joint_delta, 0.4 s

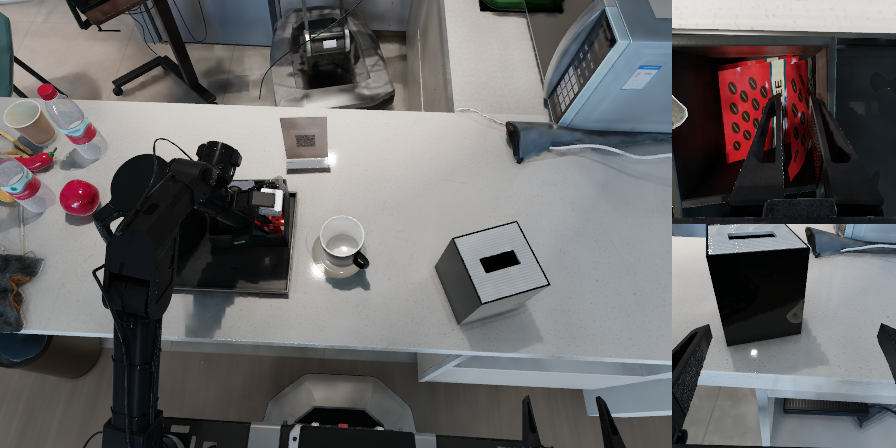R joints 1 0 -2 2 2 -1, 121 -323 163, 100 5 -4, 5 -100 2, 101. L joints -9 136 -111 53 -29 78, 436 180 59, 7 -50 -86, -100 -3 -7, 16. Camera 67 18 855, 44 2 -90, 6 -100 0

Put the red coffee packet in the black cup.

L500495506497500499484
